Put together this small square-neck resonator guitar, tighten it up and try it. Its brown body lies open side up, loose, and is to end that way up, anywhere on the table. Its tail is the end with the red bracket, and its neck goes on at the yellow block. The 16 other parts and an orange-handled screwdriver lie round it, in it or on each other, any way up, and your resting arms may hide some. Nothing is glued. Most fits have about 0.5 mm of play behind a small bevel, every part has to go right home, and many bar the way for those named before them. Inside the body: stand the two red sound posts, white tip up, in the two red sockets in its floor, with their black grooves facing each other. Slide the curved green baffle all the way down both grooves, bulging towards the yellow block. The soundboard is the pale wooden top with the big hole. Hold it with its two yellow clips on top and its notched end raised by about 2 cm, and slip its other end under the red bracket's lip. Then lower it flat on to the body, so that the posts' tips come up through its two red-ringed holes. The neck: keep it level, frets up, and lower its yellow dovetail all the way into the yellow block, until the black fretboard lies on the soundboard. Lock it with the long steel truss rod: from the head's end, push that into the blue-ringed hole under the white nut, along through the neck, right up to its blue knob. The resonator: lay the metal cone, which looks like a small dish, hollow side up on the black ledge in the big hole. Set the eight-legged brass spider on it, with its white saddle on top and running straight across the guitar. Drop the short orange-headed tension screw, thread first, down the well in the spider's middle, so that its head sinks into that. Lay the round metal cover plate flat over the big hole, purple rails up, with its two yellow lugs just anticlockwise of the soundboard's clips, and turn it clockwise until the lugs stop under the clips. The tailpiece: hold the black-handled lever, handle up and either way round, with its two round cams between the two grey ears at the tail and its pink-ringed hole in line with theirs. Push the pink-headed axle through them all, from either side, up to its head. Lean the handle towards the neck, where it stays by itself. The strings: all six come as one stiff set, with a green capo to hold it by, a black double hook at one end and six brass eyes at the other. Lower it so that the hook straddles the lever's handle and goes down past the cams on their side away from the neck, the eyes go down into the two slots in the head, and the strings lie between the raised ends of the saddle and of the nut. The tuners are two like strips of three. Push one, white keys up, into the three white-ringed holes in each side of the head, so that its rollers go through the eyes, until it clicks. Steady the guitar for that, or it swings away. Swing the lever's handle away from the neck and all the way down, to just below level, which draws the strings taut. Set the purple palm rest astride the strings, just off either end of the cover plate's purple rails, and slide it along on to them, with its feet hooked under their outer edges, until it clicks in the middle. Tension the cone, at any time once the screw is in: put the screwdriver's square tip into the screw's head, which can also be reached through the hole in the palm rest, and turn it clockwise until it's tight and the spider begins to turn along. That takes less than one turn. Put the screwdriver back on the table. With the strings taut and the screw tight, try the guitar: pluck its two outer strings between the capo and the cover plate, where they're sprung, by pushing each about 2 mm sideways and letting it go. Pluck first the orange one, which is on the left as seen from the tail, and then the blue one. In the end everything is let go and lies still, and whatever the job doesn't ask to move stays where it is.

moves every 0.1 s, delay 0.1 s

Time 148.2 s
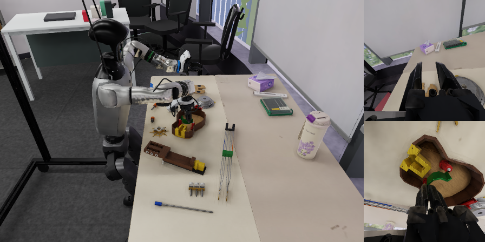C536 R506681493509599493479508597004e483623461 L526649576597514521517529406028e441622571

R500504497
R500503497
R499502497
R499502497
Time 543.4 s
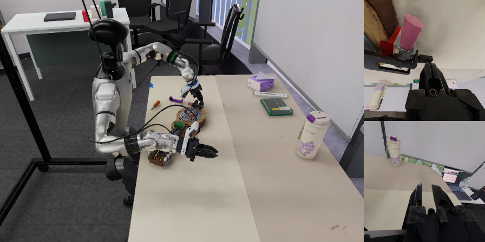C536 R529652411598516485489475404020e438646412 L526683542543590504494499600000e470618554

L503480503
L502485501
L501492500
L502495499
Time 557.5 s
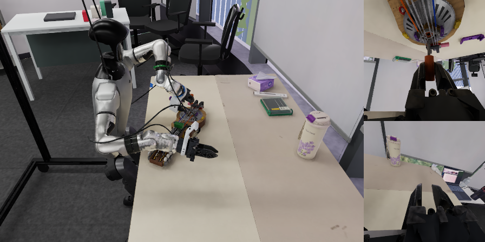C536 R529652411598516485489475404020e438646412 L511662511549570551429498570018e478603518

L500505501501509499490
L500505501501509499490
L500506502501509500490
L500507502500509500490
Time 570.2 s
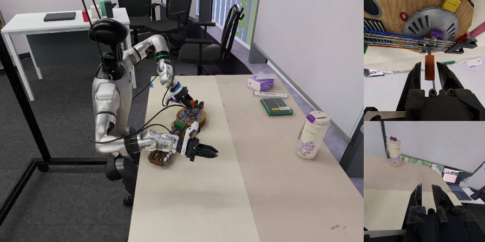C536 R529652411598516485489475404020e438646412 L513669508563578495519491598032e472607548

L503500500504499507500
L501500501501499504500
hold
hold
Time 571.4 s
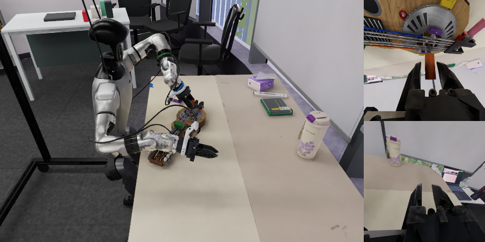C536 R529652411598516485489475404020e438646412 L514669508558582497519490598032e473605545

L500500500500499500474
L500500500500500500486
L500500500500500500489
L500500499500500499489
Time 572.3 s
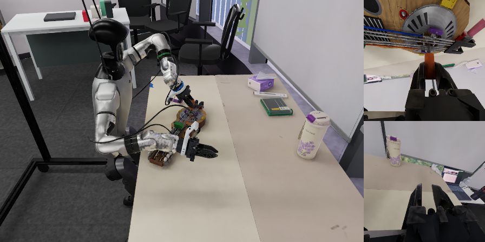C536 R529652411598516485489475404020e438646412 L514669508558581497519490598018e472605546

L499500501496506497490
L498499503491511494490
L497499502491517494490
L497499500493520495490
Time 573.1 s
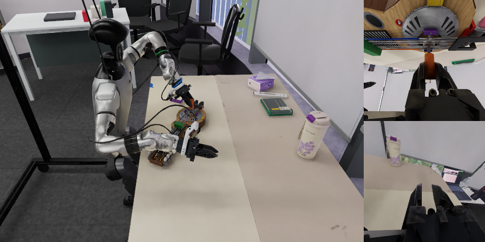C536 R529652411598516485489475404020e438646412 L513669509556576467551500586018e466606554

L498500498501524500490
L498500498501524500490
L498500498501523500490
L499500498501524500490
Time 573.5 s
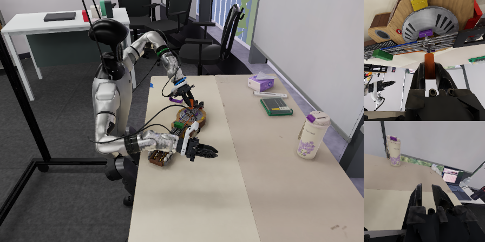C536 R529652411598516485489475404020e438646412 L512669508545576453573499568018e465605555

L499500499501524500490
L499500499501524499490
L498500499500523499490e504507500
L498499499500523499490
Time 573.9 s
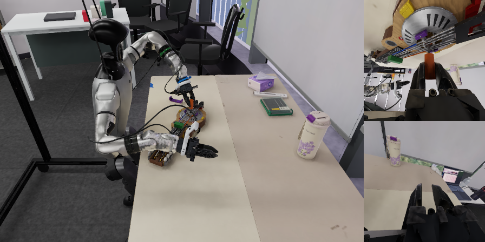C536 R529652411598516485489475404020e438646412 L512669507530576442589499545018e467606554

L499499499500523500490
L499499499501523500490
L499499499500523500490
L499499500500523499490
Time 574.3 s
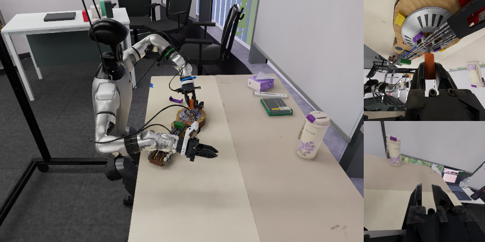C536 R529652411598516485489475404020e438646412 L511669507513576437598500520018e468609554

L500500500500500500490
L500500500500500500490
hold
hold
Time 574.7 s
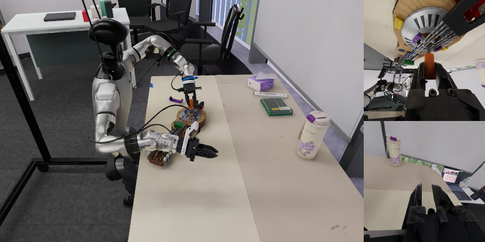C536 R529652411598516485489475404020e438646412 L511669507509576436599499514018e469610553

hold
hold
hold
hold
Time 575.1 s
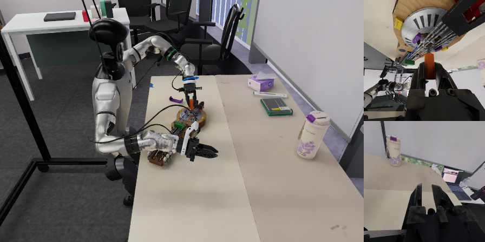C536 R529652411598516485489475404020e438646412 L511669507509576436599500513018e469610553

L500500500500493500490
L501500500500487500490
L501500500500482500490
L502500500500480501490
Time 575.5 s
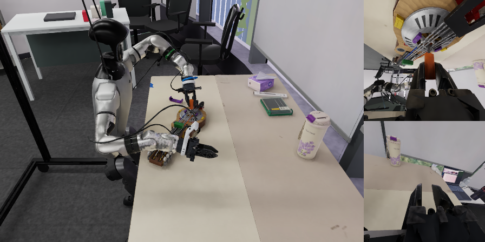C536 R529652411598516485489475404020e438646412 L511669507516576437597499523018e468609554

L501500500500480501490
L501500501500480501490
L501500501499480500490
L501500500499480501490
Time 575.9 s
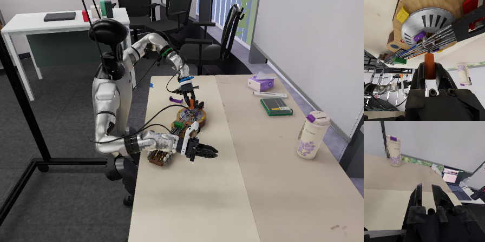C536 R529652411598516485489475404020e438646412 L512669508530576442589499545018e466607555

L500499500500487501490e498494499
L500499500500494501490
hold
hold
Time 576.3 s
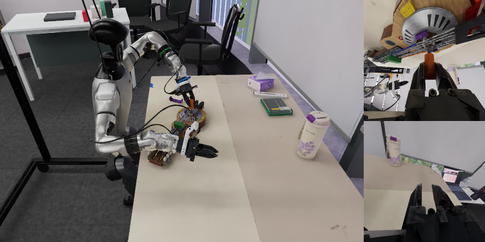C536 R529652411598516485489475404020e438646412 L512669508536576446584499554018e466606555

hold
hold
L500500500501496501490
L501500499501493501490
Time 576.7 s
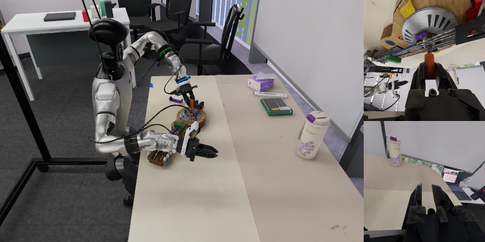C536 R529652411598516485489475404020e438646412 L512669508536576446583499555018e466606555

L501500499501492501490
L500500499501493501490
L500497499501497501490
L499494499
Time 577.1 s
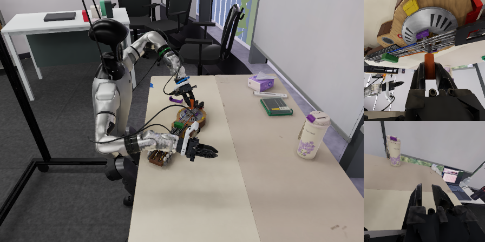C536 R529652411598516485489475404020e438646412 L512669508539577450579500562018e466605555

L500489499500502500490
L500485499
L500482500500502500490
L500481500500502500490
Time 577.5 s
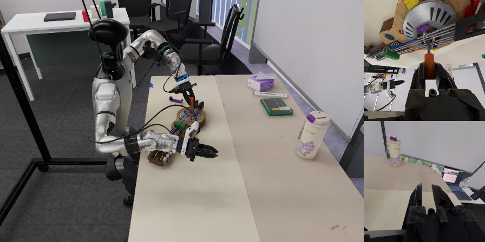C536 R529652411598516485489475404020e438646412 L512665508538577450580500560018e465603555

L500487500
L501494501
L502498501
L502498501
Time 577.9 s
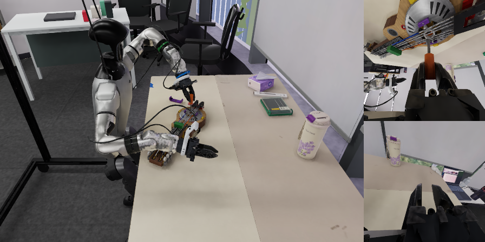C536 R529652411598516485489475404020e438646412 L512662507537578449581500559018e464601555

L502498501
L502498500
L502499500
hold
hold
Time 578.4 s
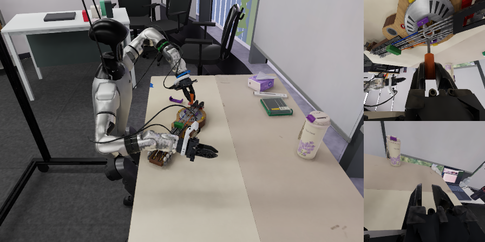C536 R529652411598516485489475404020e438646412 L512662508537577449581500559018e463602555

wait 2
Le499513508
Le499526514
L501497500e499536516
L504490498501501496490e500537512
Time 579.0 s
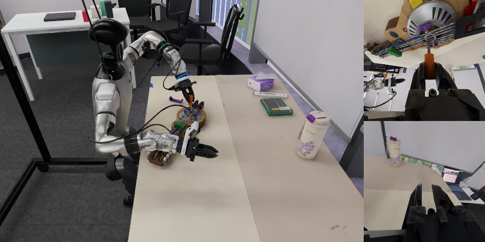C536 R529652411598516485489475404020e438646412 L511664507535578448581503559018e464609558

L505489500500500496490e501540509
L506492505501499496490e501542506
L505495509502497497490e502544501
L504498512502496499490e503546497
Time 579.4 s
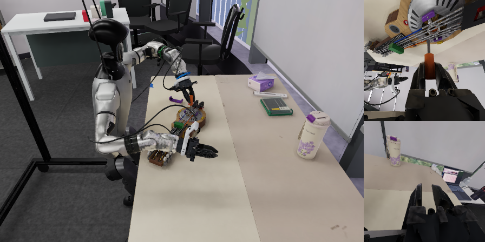C536 R529652411598516485489475404021e438646412 L512661504536577446583500556018e465620559

L503501513501495500490
L502502513500495501490
L501504511500495502490
L497507505499497503490
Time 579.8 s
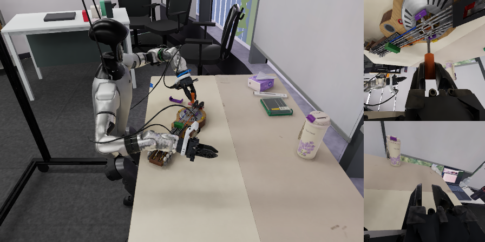C536 R529652411598516485489475404021e438646412 L513660507538577449582498558018e466627559

L498506503499498502490
L499502501
hold
hold
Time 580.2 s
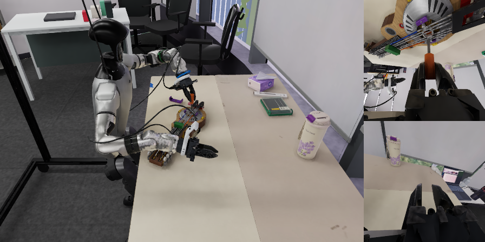C536 R529652411598516485489475404021e438646412 L512661507538577449581499559018e465629559

hold
hold
hold
hold
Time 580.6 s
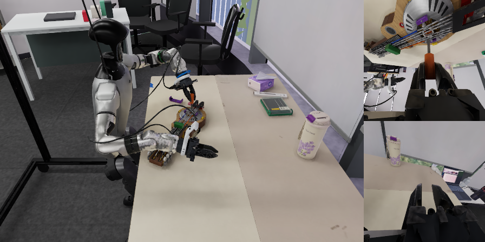C536 R529652411598516485489475404021e438646412 L512661507538577449581500559018e465631559

L497498496493495501490
L495495492487491501490
L491490490482488503490
L492485490481487502490
L492485493481486504490
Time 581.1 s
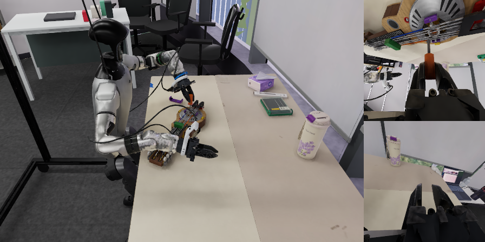C536 R529652411598516485489475404021e438646412 L511661506544570444571511569018e462635561

L492486495482485505490e485505509
L492487499484484507490e485502509
L491489502485484509490
L490492502485485511490
